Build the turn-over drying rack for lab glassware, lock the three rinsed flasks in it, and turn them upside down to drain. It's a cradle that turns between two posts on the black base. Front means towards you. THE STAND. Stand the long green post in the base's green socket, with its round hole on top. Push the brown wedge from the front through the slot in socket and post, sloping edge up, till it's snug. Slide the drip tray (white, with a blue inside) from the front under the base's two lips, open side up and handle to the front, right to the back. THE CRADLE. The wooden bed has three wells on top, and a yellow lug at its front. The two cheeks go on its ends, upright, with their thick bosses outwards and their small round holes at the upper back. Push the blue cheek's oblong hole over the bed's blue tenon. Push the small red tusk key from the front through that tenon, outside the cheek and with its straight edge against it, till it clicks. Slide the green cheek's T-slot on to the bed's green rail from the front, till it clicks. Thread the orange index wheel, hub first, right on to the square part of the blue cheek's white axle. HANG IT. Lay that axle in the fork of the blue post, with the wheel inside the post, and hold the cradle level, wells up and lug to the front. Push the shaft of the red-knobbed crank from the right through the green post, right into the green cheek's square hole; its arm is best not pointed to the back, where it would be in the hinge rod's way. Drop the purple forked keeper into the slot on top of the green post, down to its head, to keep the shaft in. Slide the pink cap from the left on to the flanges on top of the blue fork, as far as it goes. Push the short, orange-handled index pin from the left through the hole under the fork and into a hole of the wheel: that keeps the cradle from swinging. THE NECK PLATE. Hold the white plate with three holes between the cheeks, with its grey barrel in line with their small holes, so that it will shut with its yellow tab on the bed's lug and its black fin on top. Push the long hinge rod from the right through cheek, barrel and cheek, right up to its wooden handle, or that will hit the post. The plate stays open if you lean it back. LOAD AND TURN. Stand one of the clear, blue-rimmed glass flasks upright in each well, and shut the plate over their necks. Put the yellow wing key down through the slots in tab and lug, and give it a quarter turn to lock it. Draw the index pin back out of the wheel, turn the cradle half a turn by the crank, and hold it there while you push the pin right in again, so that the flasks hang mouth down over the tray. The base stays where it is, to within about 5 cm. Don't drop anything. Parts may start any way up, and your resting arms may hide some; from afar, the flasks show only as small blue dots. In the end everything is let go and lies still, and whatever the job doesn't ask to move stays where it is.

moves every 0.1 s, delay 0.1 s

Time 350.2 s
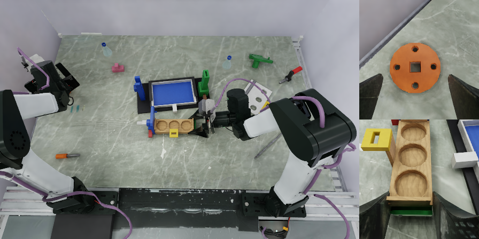C567 R510676319403525500500500600052 L381669358440550563572499569090

R502500503 L498500497
R502500503 L498501497
R502500503 L498501497
R502500504 L498501497
R502500503 L498501497
R502500503 L498501497
R502500503 L498501497
R502500503 L499501497
R502500503 L499501498
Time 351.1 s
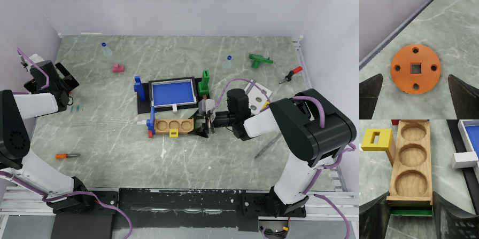C567 R510676319403525500500500600052 L381668358440549563572499569090

R501500503 L500501498
R501500503 L500501498
R501500502 L500501498
R502500503 L500501498
R502500503 L500501498
R502500503 L500501498
R501500503 L500501498
R501500503 L500501498
R501500503 L500501498
R502500503 L500501498
R502500503
R501500503
R501500502
R501500502
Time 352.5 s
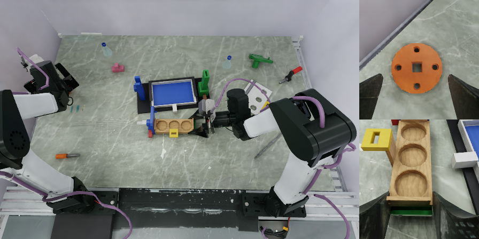C567 R510676319403525500500500600052 L381669358440550562572500569090

R501500502
R501500502 L499503501
R501500502 L497505503500499499500
R501500503 L496507504
R501500502 L496508505
R501500502 L497510505499498499500
R501500502 L498510505
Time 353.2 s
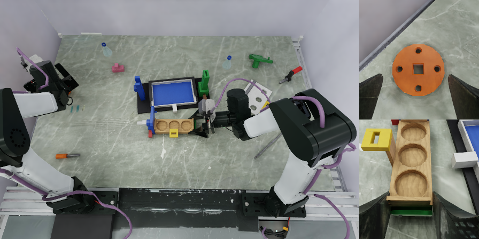C567 R510676319403525500500500600052 L380670358440551561572501570090

R501500503 L497509506500498499500
R501500503 L498508504
R501500502 L499506504
R501500502 L499503503
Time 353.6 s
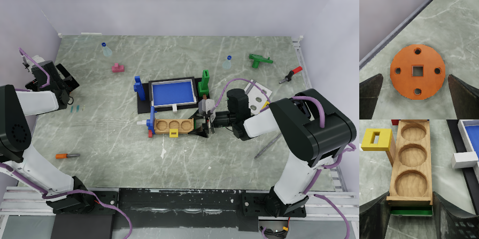C567 R510676319403525500500500600052 L379672359439552560571501570090

R501500502 L499502503
R501500502 L499502503
L499503502
L499503502
L499503502
L499503502
L500503502
L500503502
L500503502
L500503502
L499503502
L500503502
L500501502
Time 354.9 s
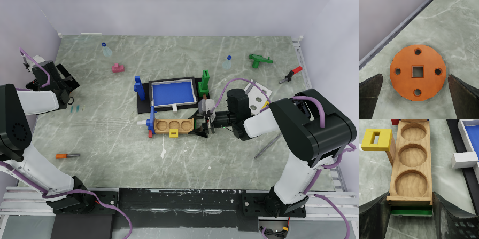C567 R510676319403525500500500600052 L379673359439552560571502570090

L500499502
L500499503
L500499503
L500499503
L500499502
